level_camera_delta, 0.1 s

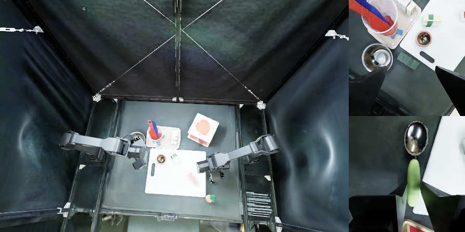R 206 1200 177, 0 100 0, -99 0 -12, 19. L -210 1054 237, 25 96 15, 51 0 -86, 86. Camera 1243, -1 92 40, 100 1 0

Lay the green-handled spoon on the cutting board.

R499491500500500500495 L500500500500500500499
